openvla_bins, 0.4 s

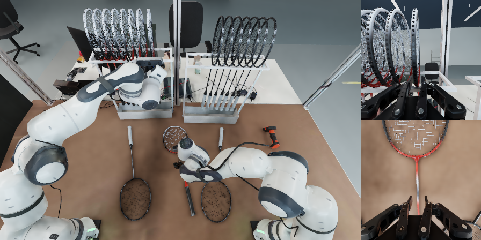R 22 327 1079, -2 60 80, 98 -17 15, 41. L -155 -352 876, -7 -83 56, 100 -4 6, 28. Camera 1116, 3 -58 -81

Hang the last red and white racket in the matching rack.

127 137 141 128 128 128 115 129 149 114 127 129 127 82
